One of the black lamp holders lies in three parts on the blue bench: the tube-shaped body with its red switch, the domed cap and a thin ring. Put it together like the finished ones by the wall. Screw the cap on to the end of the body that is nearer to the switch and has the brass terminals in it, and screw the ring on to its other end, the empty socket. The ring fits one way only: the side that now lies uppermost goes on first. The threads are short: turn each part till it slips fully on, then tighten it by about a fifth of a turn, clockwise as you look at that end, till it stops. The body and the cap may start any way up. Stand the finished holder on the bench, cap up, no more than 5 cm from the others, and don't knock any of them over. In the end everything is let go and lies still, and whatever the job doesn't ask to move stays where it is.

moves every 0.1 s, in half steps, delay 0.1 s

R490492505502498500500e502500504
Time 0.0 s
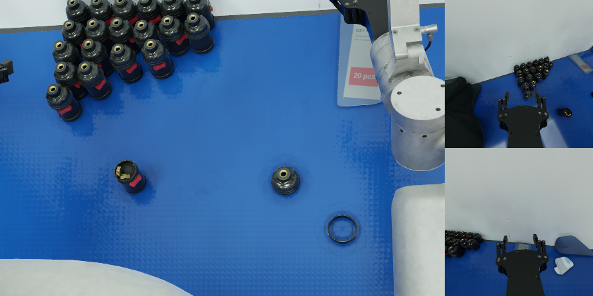C561 R512667395490525596600501510071e516664251 L381670379531558575593498463071e380664261

R463470513510490495500e505500514
R426438524519478490500e510498527
R386408529527466486500e516496543
R352384526535456481500e521492557
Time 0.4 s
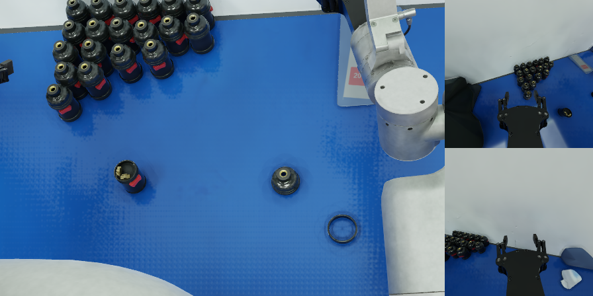C561 R501658398481517597598495520071e517663255 L381670379531558575593498463071e380664261

R320372509542448475500e525486566
R296372482548440468500e530480574
R279386450551434462500e533474580
R278410416552428454500e535466585
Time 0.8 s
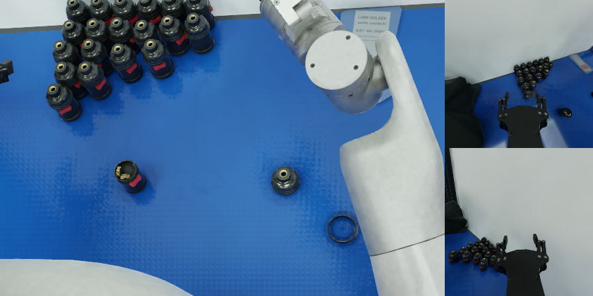C561 R462634396445496583579466551071e522660268 L381670379531558575593498463071e380664261

R286450381554424445500e537456587
R314496359555424439500e539448587
R351550344555422433500e539440583
R401598345552424426500e539432579
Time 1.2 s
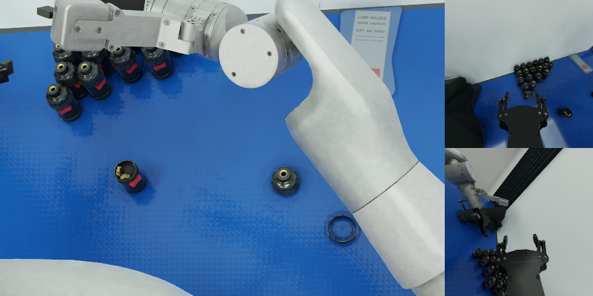C561 R420628369408502539523422558071e529651284 L381670379531558575593498463071e380664261

R457640361550428420500e538426573
R515664386548432418500e537420565
R572674418543438416500e537418555
R619670452541444416500e536418547
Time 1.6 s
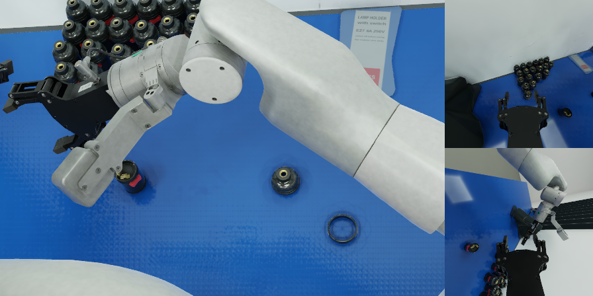C561 R414658340413550497451416522071e537637298 L381670379531558575593498463071e380664261

R655652485538450419500e533420537
R678626512532456421500e530422530
R685596529528462427500e526428522
R678566540525468436500e523436514
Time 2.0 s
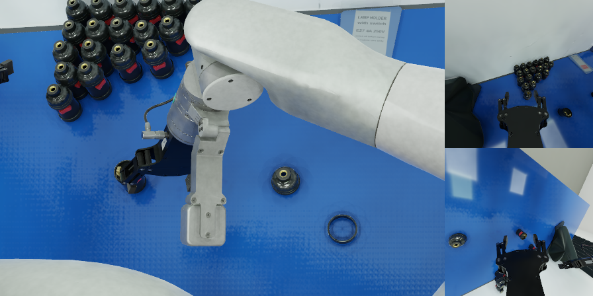C561 R445689336458590490412457478071e543623305 L381670379531558575593498463071e380664261

R662540541520474446500e521446508
R634520539517480457500e516456505
R603510532511488467500e512466503
R560504519507494481500e506480502
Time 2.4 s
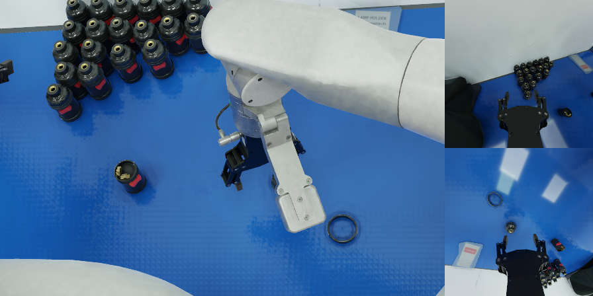C561 R475697343494600498409494459071e546613307 L381670379531558575593498463071e380664261

R525500510503498492500e504492500
R508500503
hold
hold
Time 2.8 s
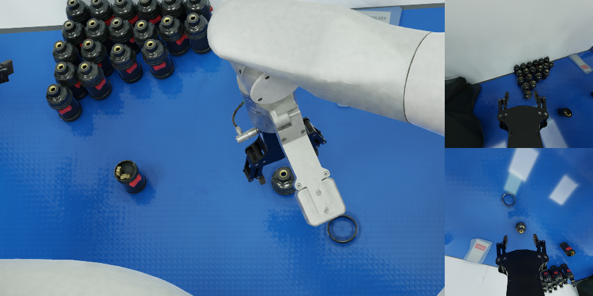C561 R480697345500600500410500457071e547611307 L381670379531558575593498463071e380664261

hold
R500504500
R498508502
R498512502
R496514500e491474515
R496512500e491468517
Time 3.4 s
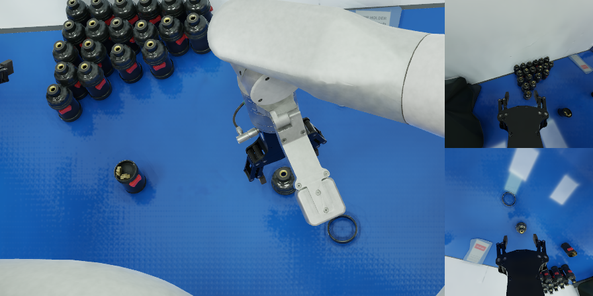C561 R480699344500600500410500457071e546611307 L381670379531558575593498463071e380664261

R501506512
R499510508
R498512500
R496514500e493490509
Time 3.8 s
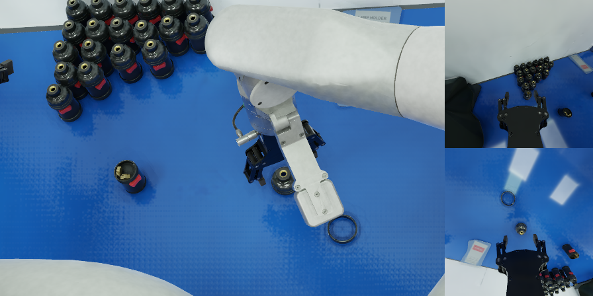C561 R480701346500600500410500457071e545608309 L381670379531558575593498463071e380664261

R496516502e491490509
R498508506
R498510502
R496514502
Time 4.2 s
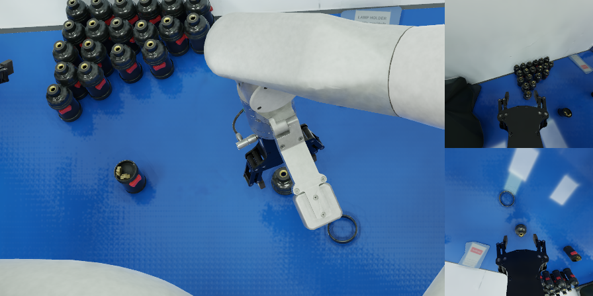C561 R479704346500600500410500457071e544607311 L381670379531558575593498463071e380664261

R496514500
R496514500
R498514500
R498512500
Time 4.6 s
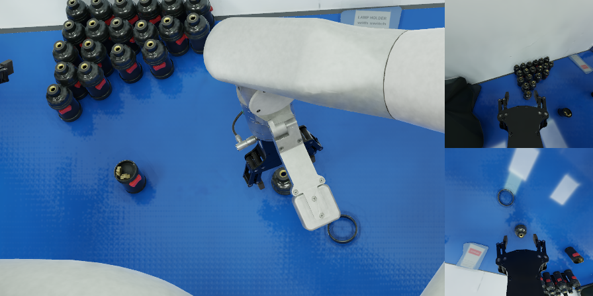C561 R479706346500600500410500457071e543609311 L381670379531558575593498463071e380664261

R498514500
R498516500e493496507
R498514498e493494507
R498510504
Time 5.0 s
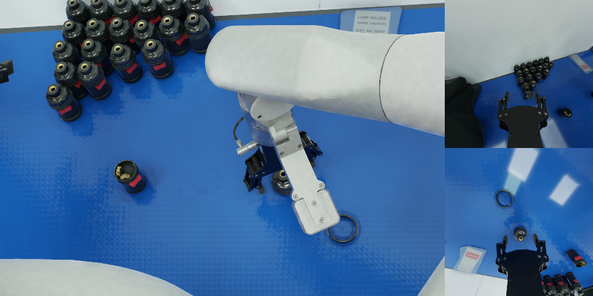C561 R479709346500600500410500457071e542609311 L381670379531558575593498463071e380664261

R498512504
R498512500
R498514498
R498516500
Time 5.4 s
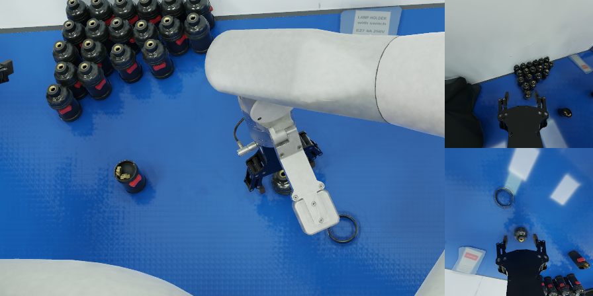C561 R478711347500600500410500457071e541610312 L381670379531558575593498463071e380664261

R498514500
R498512498
R498512498
R500514498
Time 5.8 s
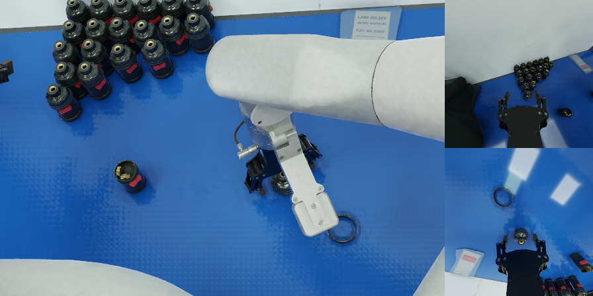C561 R478713347500600500410500457071e540611312 L381670379531558575593498463071e380664261

R500516500
R500516498
R498514498
R498514498
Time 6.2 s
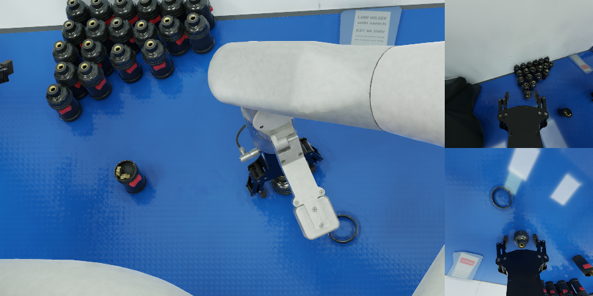C561 R478716347500600500410500457071e539612312 L381670379531558575593498463071e380664261

R498514500
R500500500
R500500500
hold
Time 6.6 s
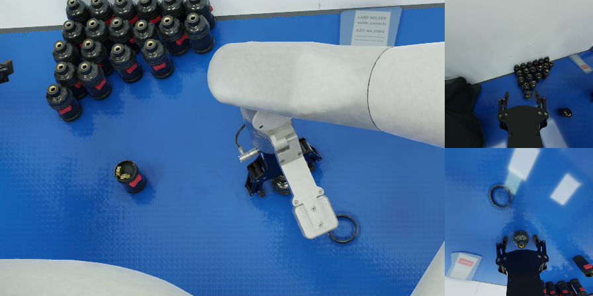C561 R478716347500600500410500457072e539613312 L381670379531558575593498463071e380664261

hold
R500500500
hold
R500500500500500500460
R500500500500500500460
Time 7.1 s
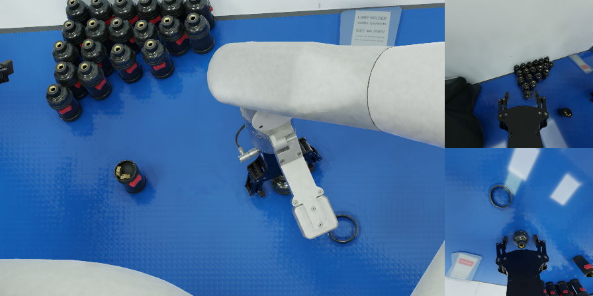C561 R477716347500600500410500457066e539613312 L381670379531558575593498463071e380664261

R504500500500500500460
R506502500500500498460
R506502500500500498461
R506502500500500498461
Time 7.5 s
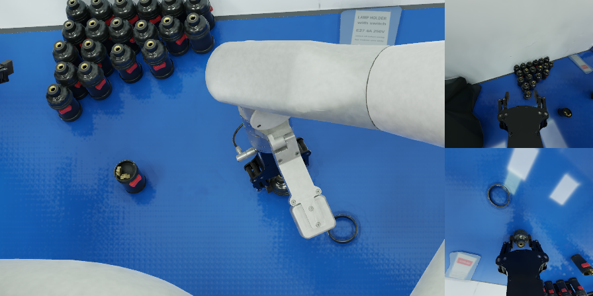C561 R477716347499600500410499457039e539613312 L381670379531558575593498463071e380664261

R506502500500500500461
R506502500
R506502500
R506502500
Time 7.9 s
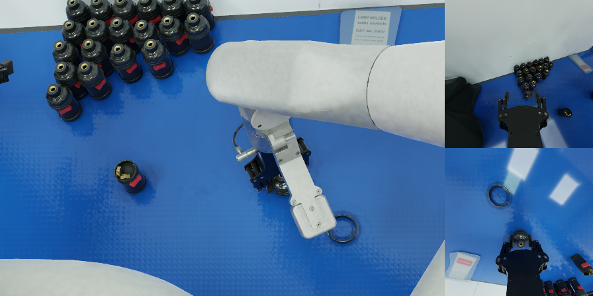C561 R477716347499600500410499457039e539612312 L381670379531558575593498463071e380664261

R506502500
R506502500
R506502500
R506502500
R506502500
R506478500500508498490 L506506496500508500487
R506452500500516498490 L511512491498516500487
R503432514502522502490 L511518485496522500491
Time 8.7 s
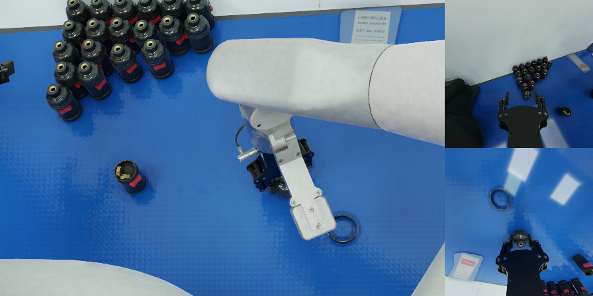C561 R478714346501600499408500460039e539611312 L383670379534558574591497460063e379663261

R506426526502524502490 L513520485498524498500
R508426529502524500490 L515522485498524498500
R511428537504524502490 L515522483496522498500e443482491
R516432545504524502490 L515522483498524500500e437476489
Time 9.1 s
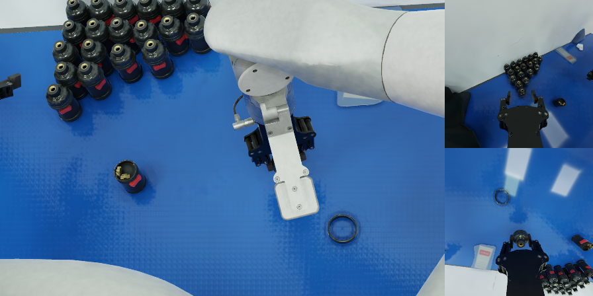C561 R480700350501600499403500477039e542604312 L386674376547558566583495445058e372662260

R520434547502526500490e501442508 L512528479498524502500
R511458533502516500490e495446508 L511518487498514500500
R513456539504514500490 L511516489498514498500e462482497
R515448539502520502490 L517518485500522498500e450476500
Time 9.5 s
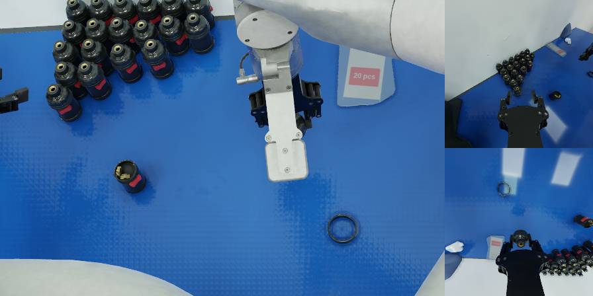C561 R483690357500600499400500492039e543595313 L389677373556558559575495434058e364658259

R518438549504526500490 L512528479498524500500
R511458533502516500490e490450505 L513518487498516498500
R511458533502514502490e486444505 L511514489500514498500e466480505
R518444543502520500490 L517516485500520496500e458474505
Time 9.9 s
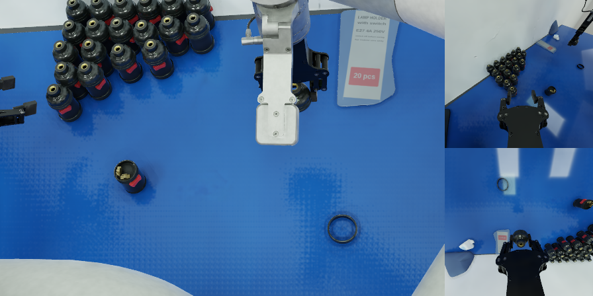C561 R486682363500600499400500506039e542589313 L391680370565557551565494424058e357655259

R520436553504526500490 L514528479498524500500
R511460533502516500490 L511518487500516498500
R499482514502544500490e486462501 L515518487502520496500
R494496502500580502490e488460501 L524526476502530494500e464472523
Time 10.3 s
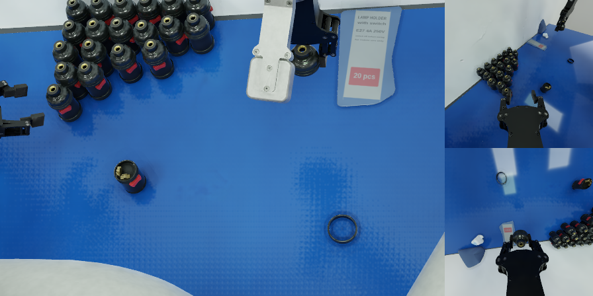C561 R489674370500600499403500525039e540583314 L394683367572555541554493416058e351651262

R502492506502590498490 L528534474501534492500e460468531
R500494502502592498490 L522540472502534494500
R498496498502592500490 L528536472503534492500
R496496498500592502490e498490498 L528534476505534490500e498490548
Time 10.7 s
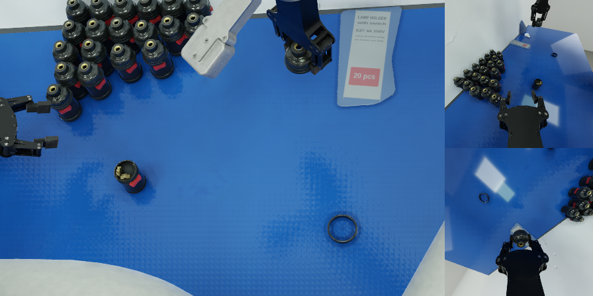C561 R489673370501600500440500580039e539579314 L400689361583550524531493405058e347647268

R496498498500592502490e496492500 L532536475505534488500e491480557
R500496502502592498490 L526540474503534490500
R496496500502586500490 L524538476503532490500
R496500498500572502490 L518534480503526492500
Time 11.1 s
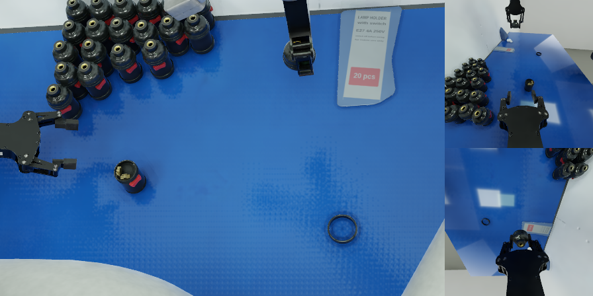C561 R490673370501600501505499600039e539579314 L407696356592540504507495400058e346644279

R496502498500556502490 L511530483504520496500
R496502498500528502490 L511526485502516496500
R498500498498506502490 L509522489502512496500
R498498500e494480500 L505520492502512500500
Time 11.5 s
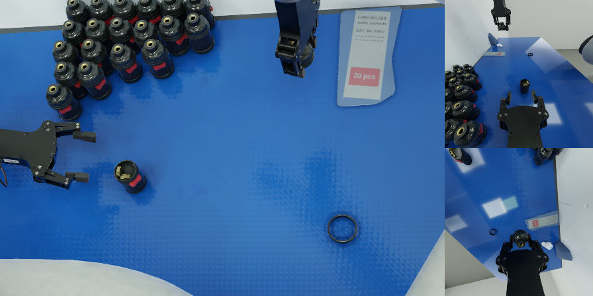C561 R489673370501600500537499593039e540584314 L410701353594534493493498400058e346637292

Re494476500 L507516491502510500500
R500494506 L505514494500508500500
R498494504 L505512494500508498500e518474547
L505514492502510498500
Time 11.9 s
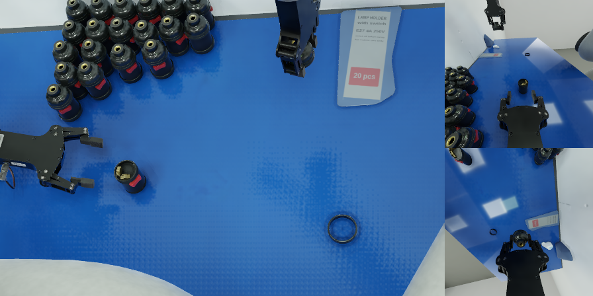C561 R489673370501600500537500593039e539581314 L412703352594531489488500401058e348633300

L503518490500510500500
Re494480500 L501514492498506502500
Re494482500 L498508496
R502498504
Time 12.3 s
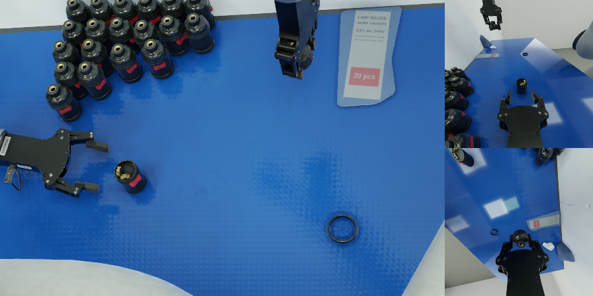C561 R489673370500600500537500593039e539580314 L413705351594531486485500401058e352629307

Le498504494
Le497506492
Le497506492
Le497506492
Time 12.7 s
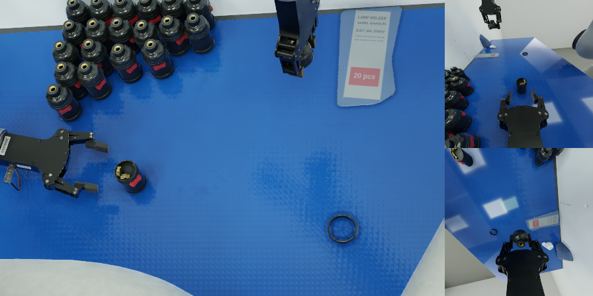C561 R489673370500600500537500593039e539580314 L413705351594531485484500401058e352628307

Le497506492
Le495506492
Le495506492
L508506497
L514510497
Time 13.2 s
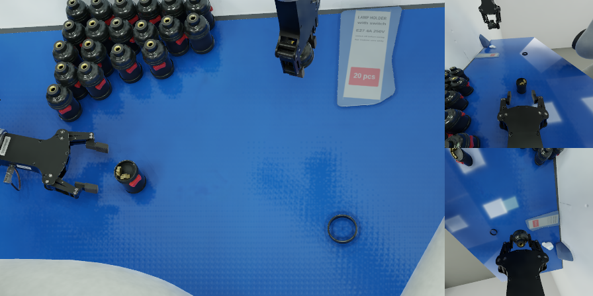C561 R489673370500600500537500593039e538579314 L413705351594531485484500401058e352629308

L523518492
L529524492
L519518490
L517514493
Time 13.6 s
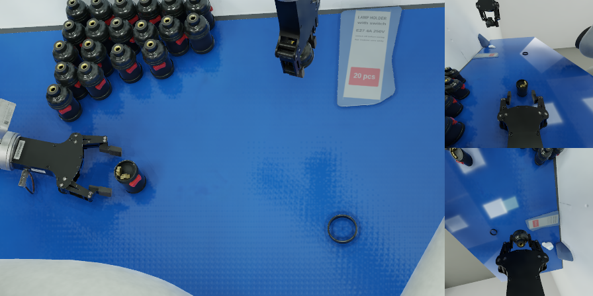C561 R489673370500600500537500593039e538579314 L418708350594531485484500401058e355631308

L518514495
L521514492
L511510493
L511508493
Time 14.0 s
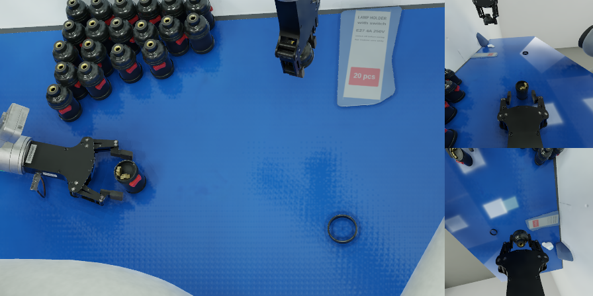C561 R489673370500600500537500593039e538579314 L421710349594531485484500401058e357632309

L510506495
L514506495
L514506495
L514506495
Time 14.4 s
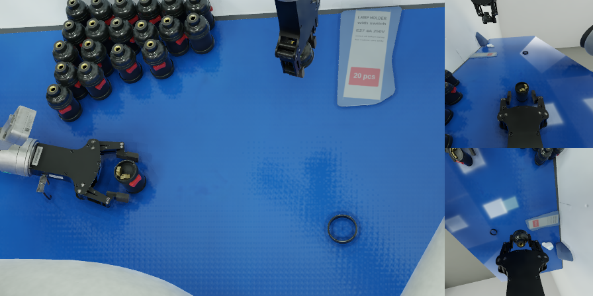C561 R489673370500600500537500593039e538579314 L423711349594531485484500401058e357632309

L512506495
L510504495
L506502496500500500460
L502502496500500500460
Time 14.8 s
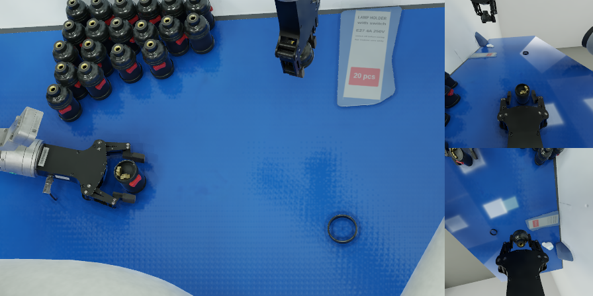C561 R489673370500600500537500593039e538579314 L425712349594531485484500401053e358633309

L498502496498500500460
L498502498500500502466
L498502500500500502466
L498502498498500500466
